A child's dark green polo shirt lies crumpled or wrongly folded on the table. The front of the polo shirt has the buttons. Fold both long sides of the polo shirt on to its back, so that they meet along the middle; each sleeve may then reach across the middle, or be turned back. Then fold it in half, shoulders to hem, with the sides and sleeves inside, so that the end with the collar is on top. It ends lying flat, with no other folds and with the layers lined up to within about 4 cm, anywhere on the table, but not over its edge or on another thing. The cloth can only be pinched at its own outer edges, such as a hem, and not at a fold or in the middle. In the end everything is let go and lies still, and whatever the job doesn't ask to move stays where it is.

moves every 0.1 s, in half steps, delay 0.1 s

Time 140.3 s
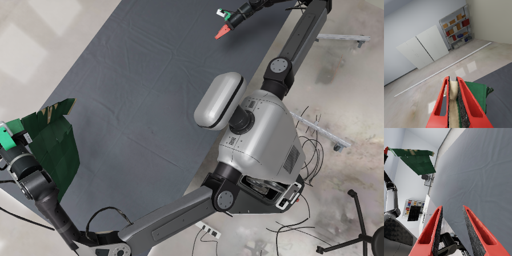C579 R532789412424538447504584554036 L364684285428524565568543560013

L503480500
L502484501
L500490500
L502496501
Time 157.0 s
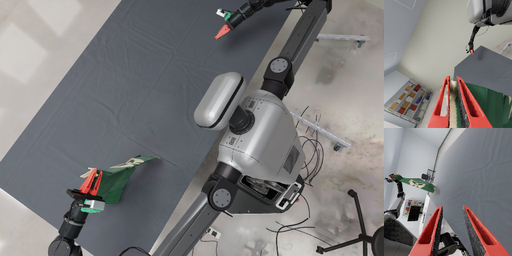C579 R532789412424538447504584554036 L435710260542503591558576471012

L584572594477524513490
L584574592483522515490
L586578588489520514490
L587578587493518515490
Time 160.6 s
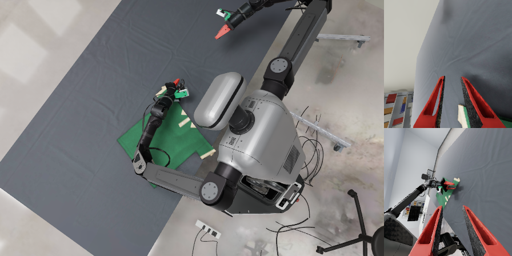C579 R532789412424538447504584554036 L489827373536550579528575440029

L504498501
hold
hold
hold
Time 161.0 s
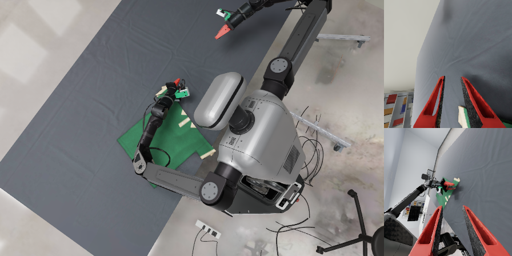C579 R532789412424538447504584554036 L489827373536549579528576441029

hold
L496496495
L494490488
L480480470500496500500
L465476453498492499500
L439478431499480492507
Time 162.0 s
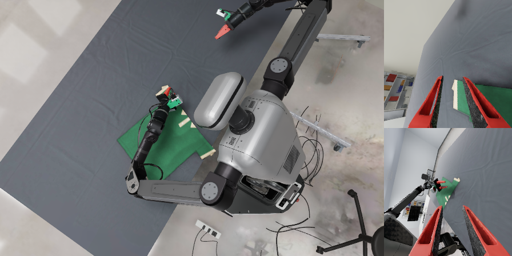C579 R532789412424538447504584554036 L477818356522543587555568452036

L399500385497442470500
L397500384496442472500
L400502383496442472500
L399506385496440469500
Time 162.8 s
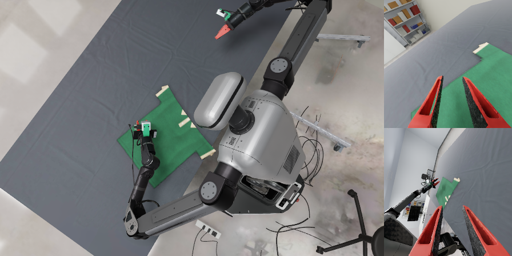C579 R532789412424538447504584554036 L438819313468548582594524523036

L408534390496444469500
L409540398496446472500
L410546406495450476500
L430546434496462482500
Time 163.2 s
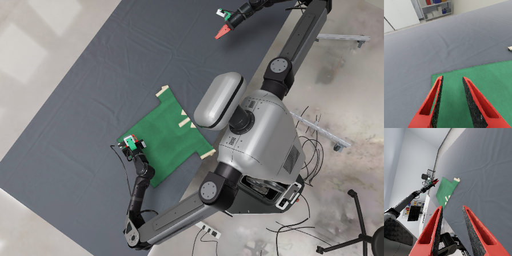C579 R532789412424538447504584554036 L423826295452557567583505556036

L442544453495472486500
L464534478498486493500
L478524496500494497500
L492514504
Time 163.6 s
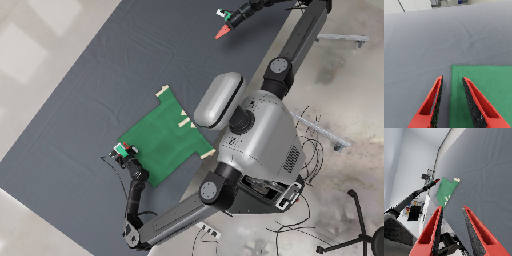C579 R532789412424538447504584554036 L415833289448561560575500566036

L494506501
L497504498
L495502496
L495502496
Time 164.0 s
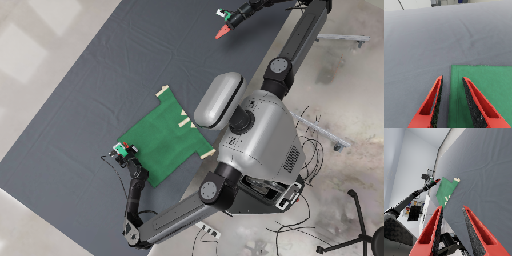C579 R532789412424538447504584554036 L415834289448561559575500566036

hold
hold
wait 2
L498504503
L497508508
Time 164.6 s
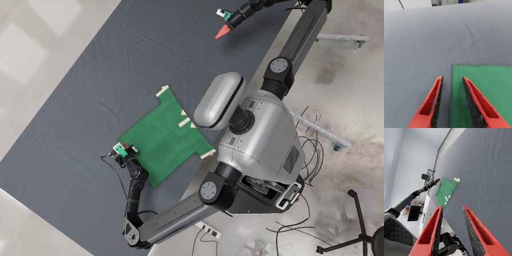C579 R532789412424538447504584554036 L414834289448561559575501566036

L495516516498502499500
L492522524498506499500
L493518522
L495512516
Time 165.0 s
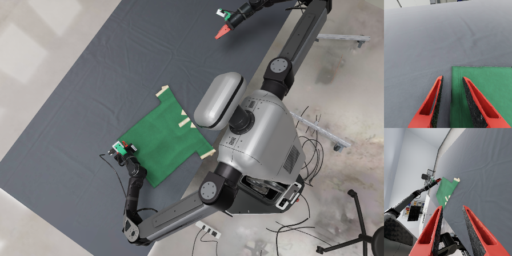C579 R532789412424538447504584554036 L412837292449562560576501565036

L500506510
L499502504
hold
hold
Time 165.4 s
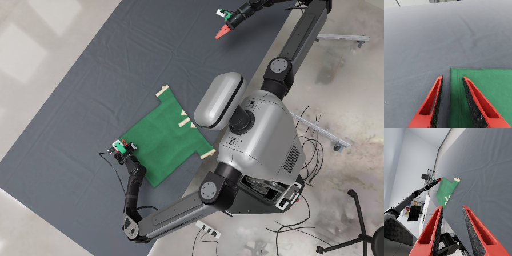C579 R532789412424538447504584554036 L412838294449562560577501564036

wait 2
L503502502
L503502502501502498500
L504506501
L501510498
L500512497
L501512498
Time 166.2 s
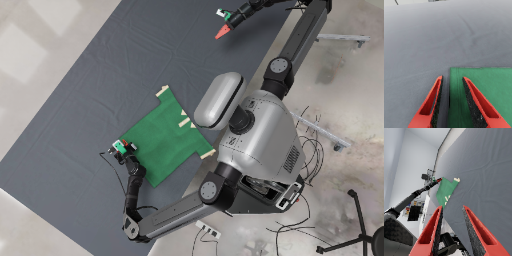C579 R532789412424538447504584554036 L412840294450562560577500564036

L502510501
L503514500
L502516497
L500500500500500500500
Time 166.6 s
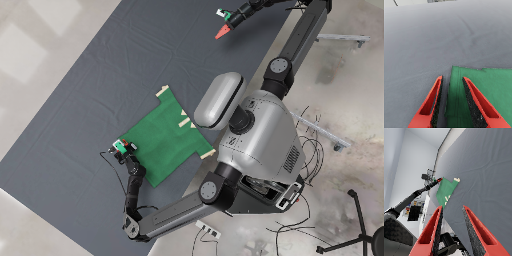C579 R532789412424538447504584554036 L412840294450561562578500563036

L500500500
hold
hold
L500500500500500500464
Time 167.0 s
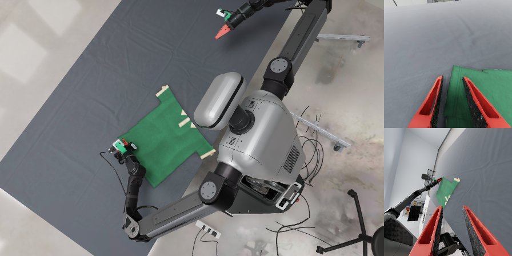C579 R532789412424538447504584554036 L412840295450561562578500563036

L500498500500500500464
L500500497500500500478
L501498498500500500488
L501498498500500500488
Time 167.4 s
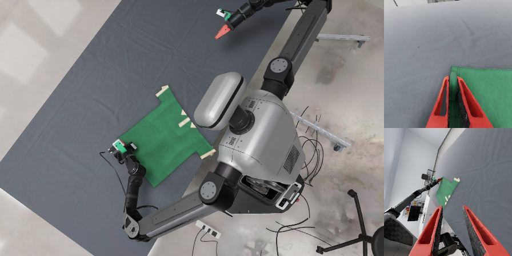C579 R532789412424538447504584554036 L412840295450561562578500563013

L501500498500500500488
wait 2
L499484502504502505490
L499470502507504513490
L493436500514506528490
L488412493515506539490
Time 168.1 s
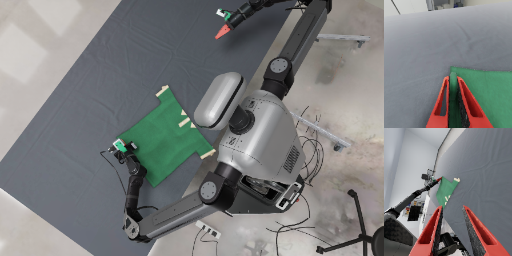C579 R532789412424538447504584554036 L412833296446552566579504561013

L483388492518508546490
L480372493521508549490
L474364495517508543490
L472364497512508537490
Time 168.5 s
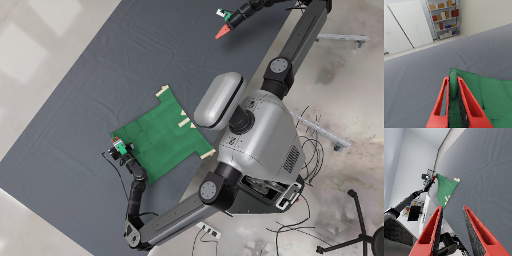C579 R532789412424538447504584554036 L410811296439526575579521557013

L465352503510506533490
L465352506507506528490
L464352508504506528490
L461352508503504530490
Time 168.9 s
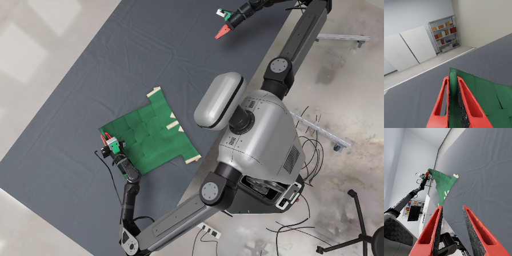C579 R532789412424538447504584554036 L405788297440512579578532554013

L459352511501500531490
L459352514501500531490
L459352517501500531490
L456352514501498531490
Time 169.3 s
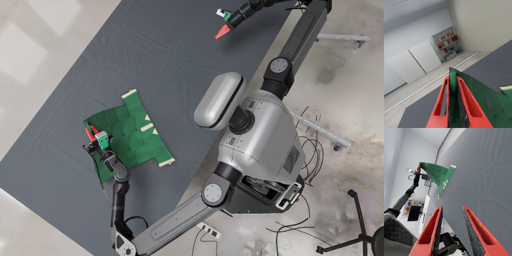C579 R532789412424538447504584554036 L398762300440501580571547553013

L453352515501498526490
L457352517500498523490
L460350520501498521490
L461350521503498520490
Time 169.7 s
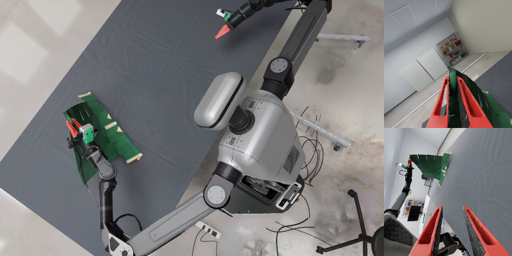C579 R532789412424538447504584554036 L390737303439493579562558553013

L461350521502498517490
L461350521501500516490
L463348522502500514490
L461348521503498512490
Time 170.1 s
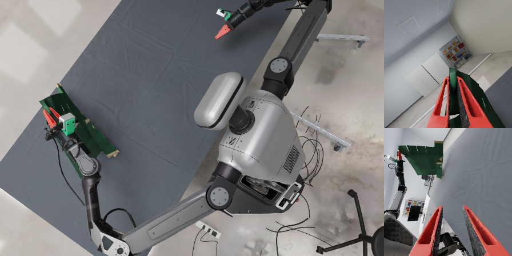C579 R532789412424538447504584554036 L380709306439488578555564553013

L470360520503500510490
L475374519502500507490
L483406512504500505490
L491432511
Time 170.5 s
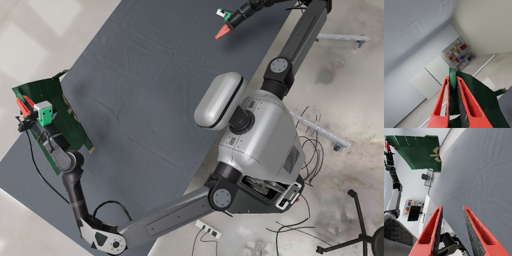C579 R532789412424538447504584554036 L375690309439486578553566553013

L498464506
L500478503
L500486500
L501486498
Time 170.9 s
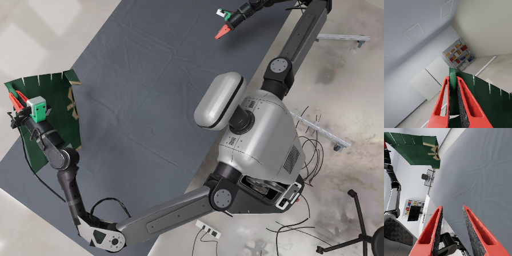C579 R532789412424538447504584554036 L374685310440485578553566554013

L501486498
L501486498
L501490498
L500494500
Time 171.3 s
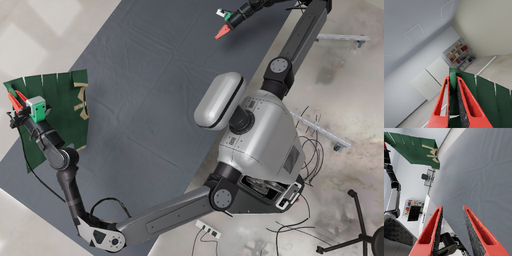C579 R532789412424538447504584554036 L374684310440484578552566554013

hold
hold
hold
hold
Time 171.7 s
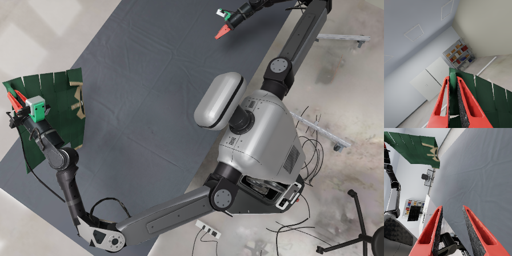C579 R532789412424538447504584554036 L374683310440484578552566554012

hold
hold
hold
hold
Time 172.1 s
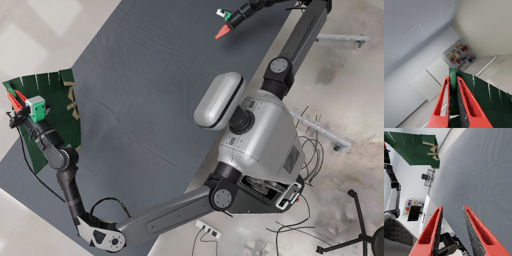C579 R532789412424538447504584554036 L374683310440484578552566554012

hold
hold
hold
hold
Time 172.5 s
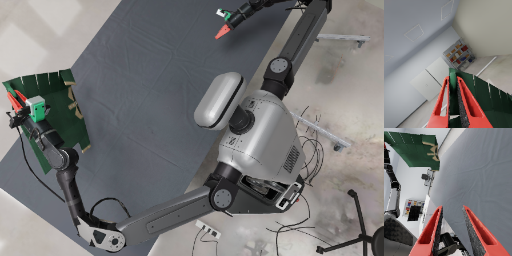C579 R532789412424538447504584554036 L374683310440484578552566554012

hold
hold
hold
hold
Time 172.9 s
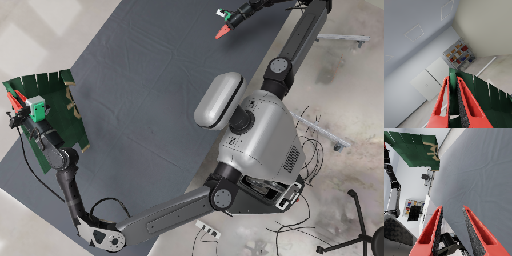C579 R532789412424538447504584554036 L374683310440484578552566554012

hold
hold
hold
hold
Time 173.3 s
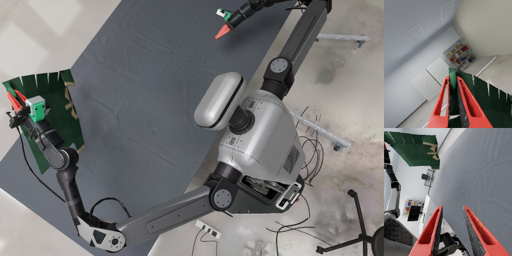C579 R532789412424538447504584554036 L374683310440484578552566554012

hold
hold
hold
hold
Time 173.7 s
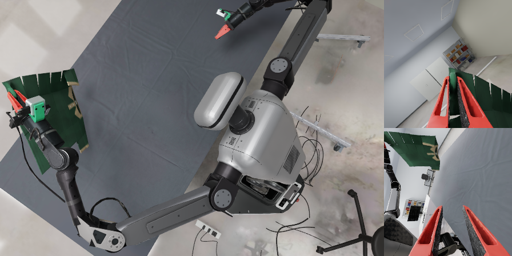C579 R532789412424538447504584554036 L374683310440484578552566554012

hold
hold
hold
hold
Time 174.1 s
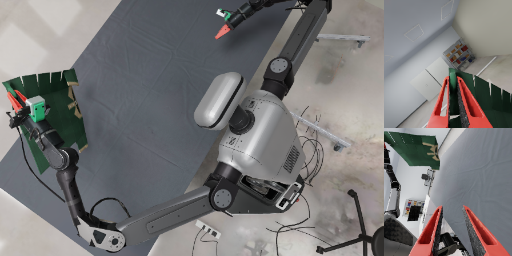C579 R532789412424538447504584554036 L374683310440484578552566554012

hold
hold
hold
hold
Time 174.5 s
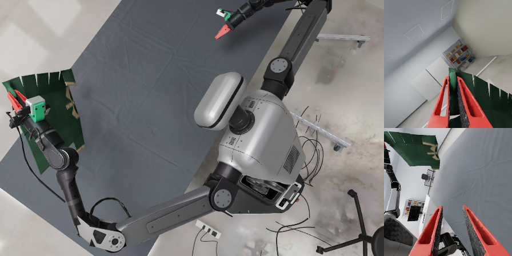C579 R532789412424538447504584554036 L374683310440484578552566554012

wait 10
L500512490498500506490
L499524482497500510490
L511552469497500513490
L518574456497500518490
L544592458495502516490
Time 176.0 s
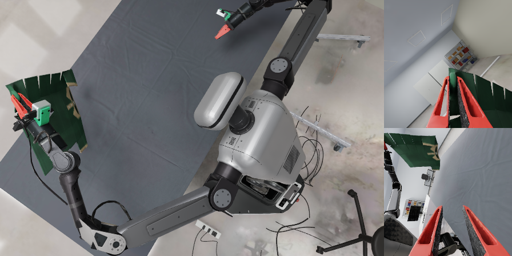C579 R532789412424538447504584554036 L377686308442478579546571553012

L564596463496500512490
L590592488498502503490
L600586508498506496490
L604586535497510490490
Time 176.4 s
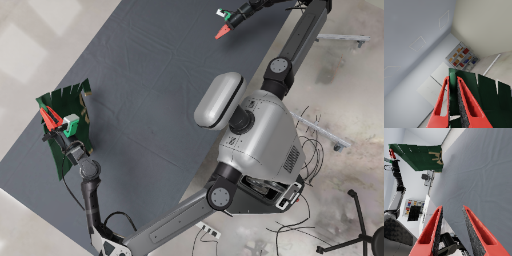C579 R532789412424538447504584554036 L393705305446476581542575551012

L600588547497512488490
L601588559497514485490
L600588567497514485490
L604588575497516485490
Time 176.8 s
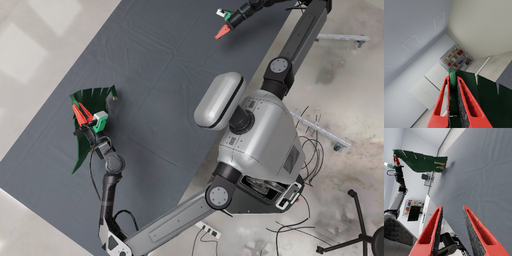C579 R532789412424538447504584554036 L411719314449481584551572547012

L605588577497518485490
L607584567497516488490
L613582559496514489490
L620584541496514492490
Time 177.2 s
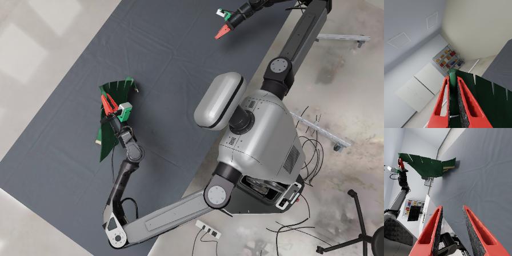C579 R532789412424538447504584554036 L430734326455487588560569541012

L624584529498514493490
L625588515495512494490
L626590510495512494490
L625590505495514494490
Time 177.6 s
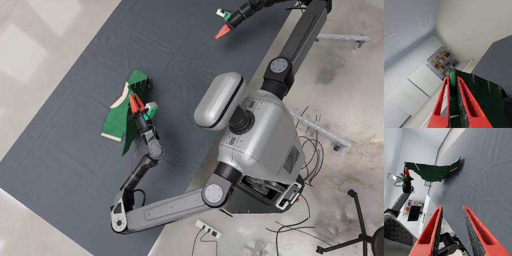C579 R532789412424538447504584554036 L449748329460490591562570535012

L623592501493512492490
L619594493490512493490
L618596490489514494490
L613598483488514496490
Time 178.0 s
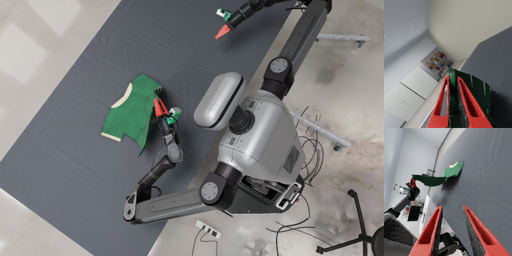C579 R532789412424538447504584554036 L473767329468496595564573525012

L613600481486514495490
L610600478485512496490
L610600478485512496490
L604604476483512499490
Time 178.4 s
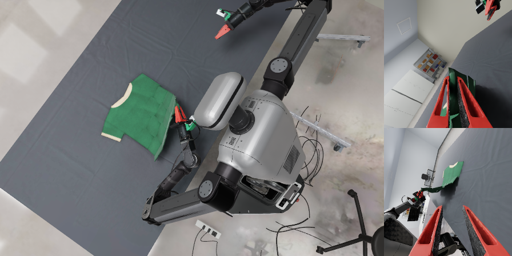C579 R532789412424538447504584554036 L491783326475503597564576513012

L601608474479512504490
L597608471476512505490
L596606470476512505490
L586596473476510502490
